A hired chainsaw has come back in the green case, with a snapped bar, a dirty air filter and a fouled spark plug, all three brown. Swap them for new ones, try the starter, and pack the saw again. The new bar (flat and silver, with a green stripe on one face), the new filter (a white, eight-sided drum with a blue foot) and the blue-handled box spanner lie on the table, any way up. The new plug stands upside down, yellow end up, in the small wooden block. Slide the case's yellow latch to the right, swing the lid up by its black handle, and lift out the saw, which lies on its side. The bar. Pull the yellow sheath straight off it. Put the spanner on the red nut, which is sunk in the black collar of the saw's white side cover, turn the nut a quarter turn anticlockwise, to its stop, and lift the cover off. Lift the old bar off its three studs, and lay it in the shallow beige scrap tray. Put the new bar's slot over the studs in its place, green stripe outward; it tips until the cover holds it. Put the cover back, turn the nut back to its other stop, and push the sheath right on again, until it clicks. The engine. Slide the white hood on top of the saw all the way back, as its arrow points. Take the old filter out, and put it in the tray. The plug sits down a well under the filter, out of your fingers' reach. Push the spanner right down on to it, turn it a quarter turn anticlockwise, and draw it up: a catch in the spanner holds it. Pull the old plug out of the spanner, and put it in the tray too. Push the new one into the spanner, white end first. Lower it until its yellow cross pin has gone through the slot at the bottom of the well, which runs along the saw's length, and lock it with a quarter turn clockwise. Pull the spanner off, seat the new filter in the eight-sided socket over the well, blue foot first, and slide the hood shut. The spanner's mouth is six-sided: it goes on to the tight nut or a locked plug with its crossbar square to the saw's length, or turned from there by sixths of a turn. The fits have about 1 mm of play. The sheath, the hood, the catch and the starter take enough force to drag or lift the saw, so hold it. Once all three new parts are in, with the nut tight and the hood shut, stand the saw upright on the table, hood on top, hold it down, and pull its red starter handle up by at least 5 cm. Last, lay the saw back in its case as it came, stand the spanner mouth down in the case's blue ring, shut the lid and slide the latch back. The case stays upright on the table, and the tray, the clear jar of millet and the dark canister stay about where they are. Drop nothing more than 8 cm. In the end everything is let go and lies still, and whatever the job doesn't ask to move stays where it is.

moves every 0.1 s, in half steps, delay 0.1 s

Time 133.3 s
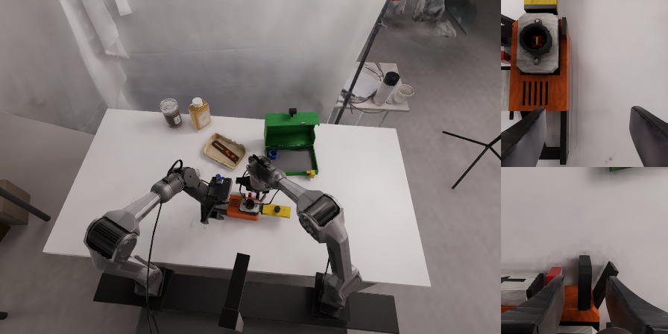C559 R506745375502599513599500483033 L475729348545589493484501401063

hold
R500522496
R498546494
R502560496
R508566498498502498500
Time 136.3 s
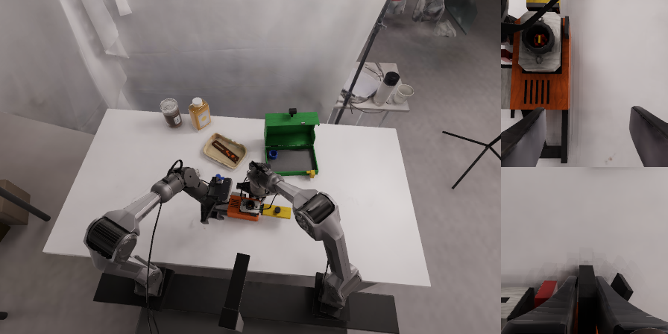C559 R506753373503599513598500482012 L475729348545589493484501401063

R487430447
R487438441
R486448435
R486456431504500500500
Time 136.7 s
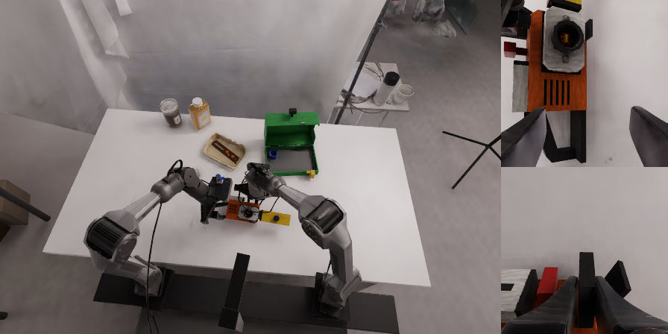C559 R504743365502599514599500483012 L475729348545589493484501401063

R489468439516500499500
R491478446530500496500
R491488452540500494500
R492492456544498494500
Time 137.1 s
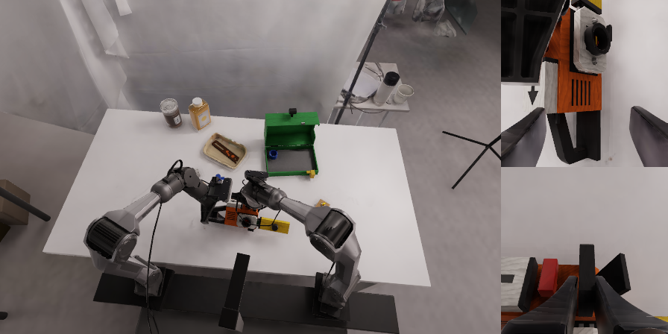C559 R503738356505596527598500482012 L475729348545589493484501401063

R494498456546498493500
R494502456546498491500
R494506458540500492500
R496510464534500494500
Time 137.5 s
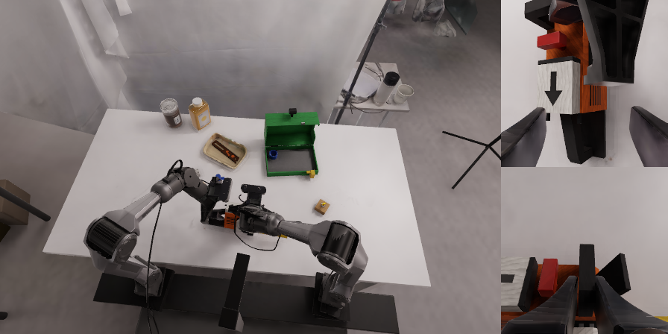C559 R502736351509587549598500482012 L475729348545589493484501401063

R496512470526500497500
R499514474514498497500
R497514476
R495516476
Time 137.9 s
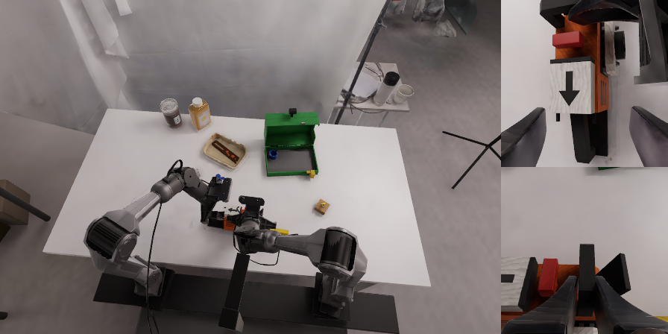C559 R501736346510579561598501483012 L475729348545589493484501401063

R497518476
R497518476
R497518478
R497516484
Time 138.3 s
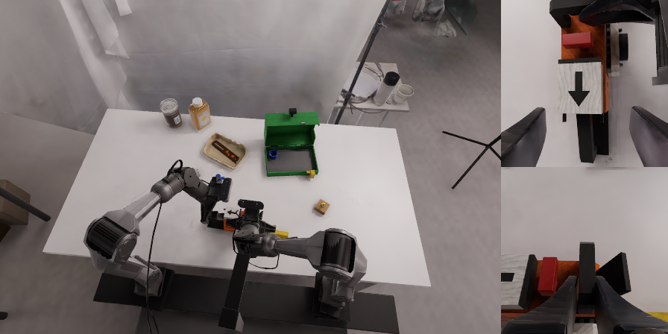C559 R501737344510578561599501483012 L475729348545589493484501401063

R499516488
R499516490498500500514
R500516492498500500512
R500514494498500498506
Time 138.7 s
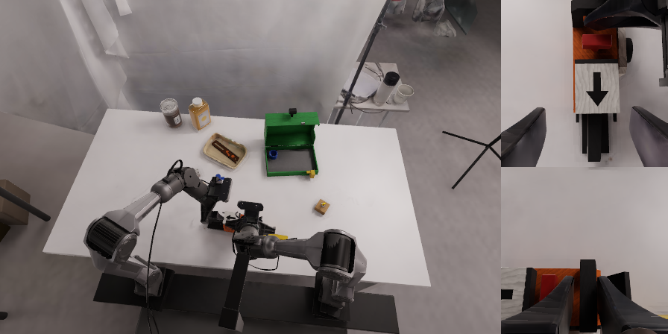C559 R500737343509579561598502483024 L475729348545589493484501401063

R504512494
R504508496
R502506496
hold
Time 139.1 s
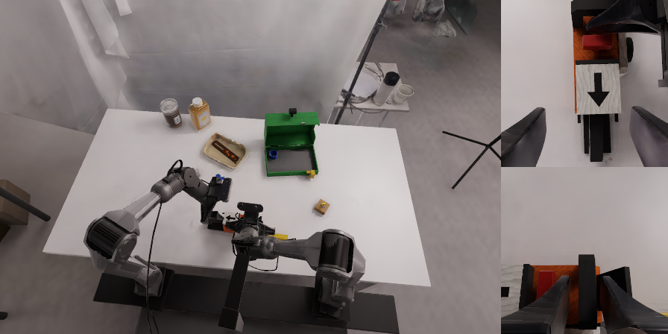C559 R500739343510579561599501483024 L475729348545589493484501401063

hold
hold
hold
R500498492 L506522492498498502500
R497498484 L509544481498496502500
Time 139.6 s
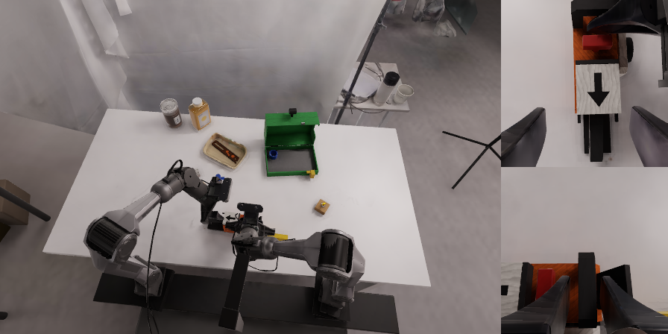C559 R500739342510579561599501483024 L475730347545589493484500401063

R499498486 L513558483
R504496494 L515562489500496500500
R506496500502502498477 L516556497
R506496502502502498477 L514548501
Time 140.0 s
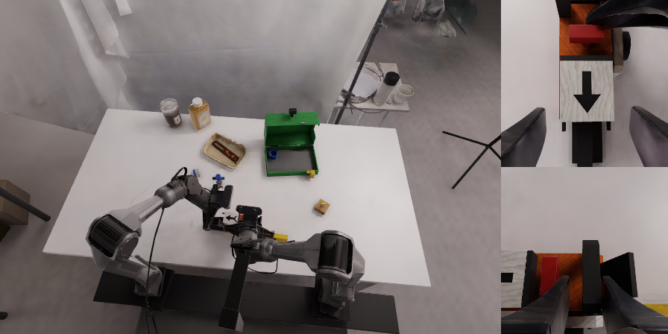C559 R499739340509579560599501484018 L475738344544589492486499401063

R504494502500502500489 L512530503
R504494502500502500489 L508518502
R502496502502500500489 L506510502
R502496502 L504508500
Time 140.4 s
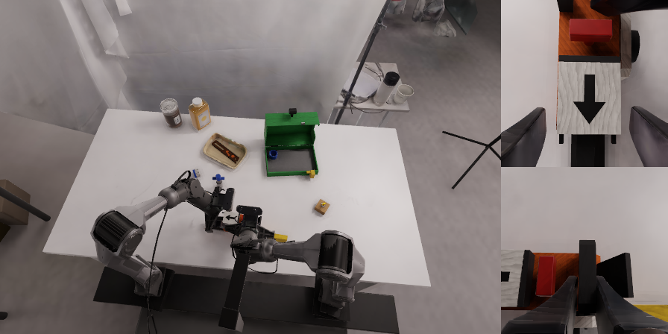C559 R500739340510579560599501484012 L476742345545589493486499401063

R502496502 L504506500
R502496502 L504506500
R502496502 L504504500500500500460
R502496502 L502504500500500500460
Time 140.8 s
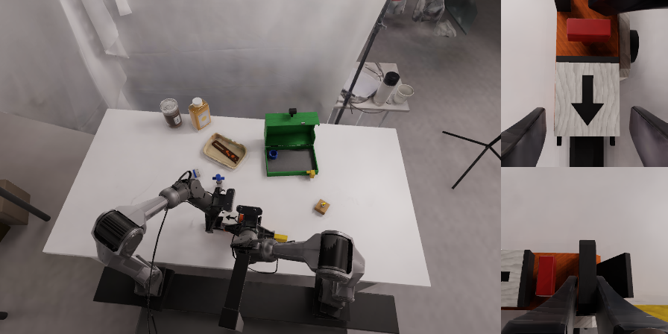C559 R500739340510579560599501484012 L477743345544589493486499401055

R502496502 L502502500500500500460
L502502500500500500460
L500502498500500500460
L500502498498500500460
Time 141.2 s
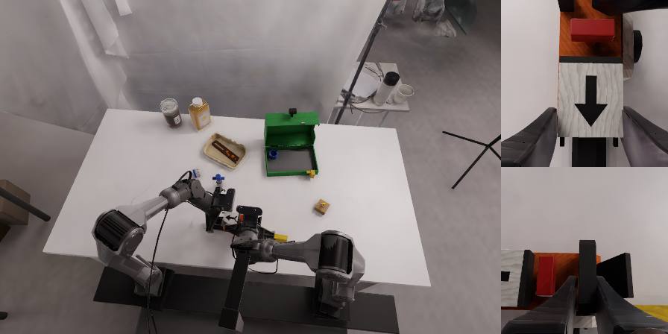C559 R500739340510579560599500484012 L477743345545589493486500401046

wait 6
L486500503
L472500506
L454502507
L438502509
L446502507
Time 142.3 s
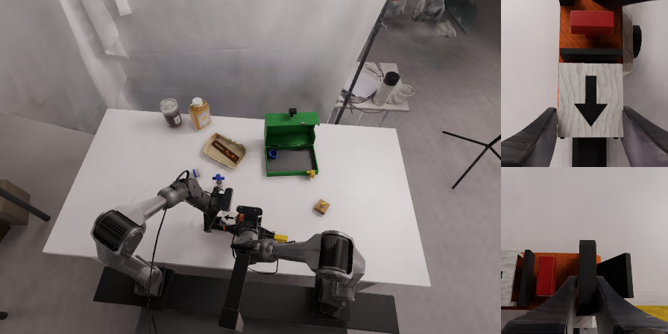C559 R500739340510579560599501484012 L473743346546589493485499401046

L450502507
L452502507
L454502507
L458500504
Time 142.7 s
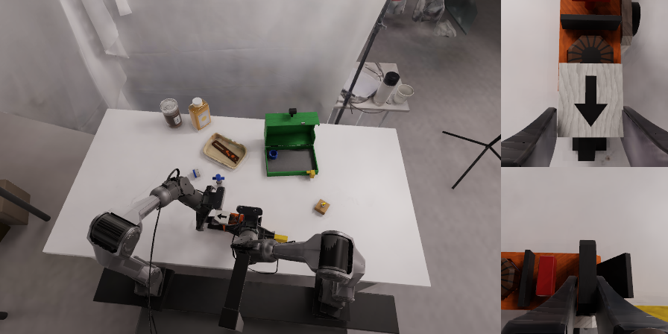C559 R500739340510579560599501483012 L468743346546588492485499401046

L468500504
L470502504502498504490
L468502504
L466502504
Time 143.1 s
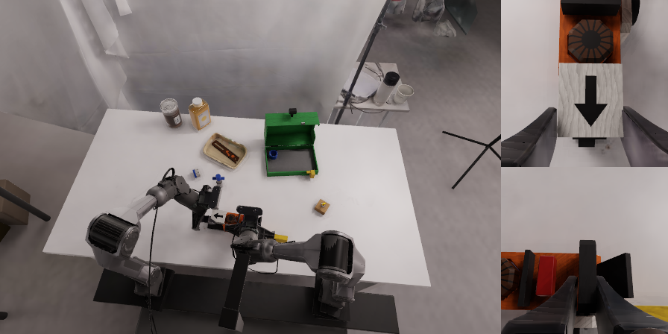C559 R500739340510579560599501484012 L465743347546588493485499401046

L464502504
L466502504
L472500502
L478500501
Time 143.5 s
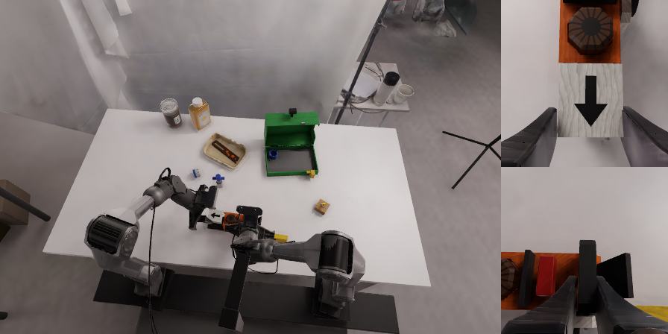C559 R500739340510579561599500484012 L463743347547588493485500401046

L480502501
L482500501
L482500501
L482502501
L484500501500498504518
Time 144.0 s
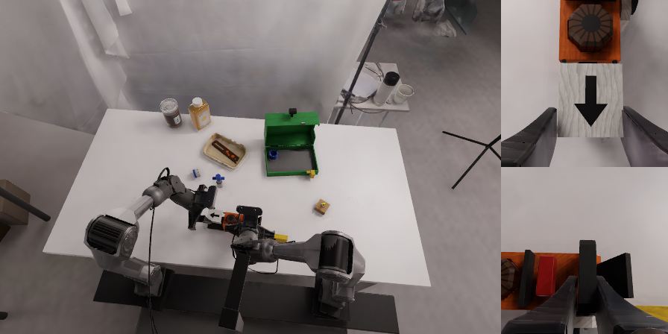C559 R500739340509579561599500484012 L462743347547588493486500401046

L488500503500498504518
L492500502500500504515
L504496500
R496502498 L510494499
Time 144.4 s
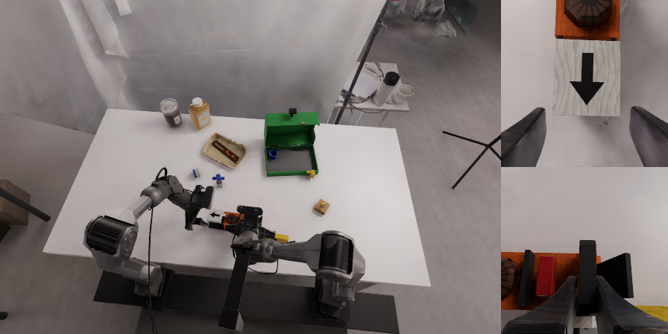C559 R500739340511579561599499483012 L459744347543590493487499401063

R496502498 L510494499
R496502498 L508494502
R496502498 L508494502
R496502498 L508494502
R496502498 L506494502
R496502498 L504496502
hold
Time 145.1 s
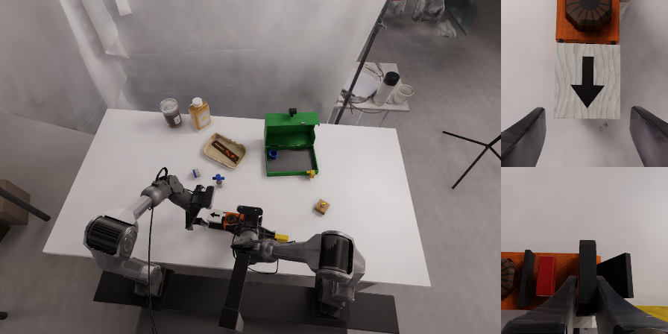C559 R500739340510579561599500484012 L460743347544590493486499401063

hold
hold
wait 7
R500500500500500500519 L508470498
R500500502500500500519 L514442495
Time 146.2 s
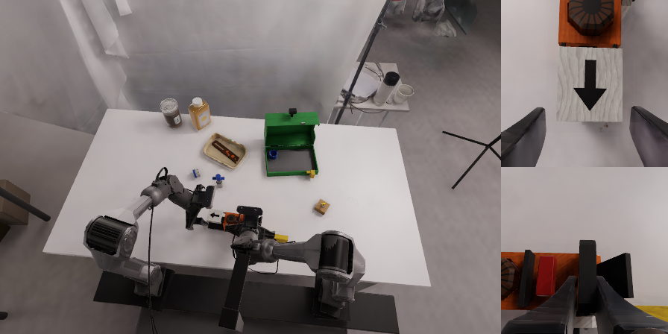C559 R500739340510579561599500484014 L460742347544589493486499401063

R500500502500500500514 L514442495
R500504500 L534466490500498498500
R500504500 L555486487498498496500
R500504500 L563494489
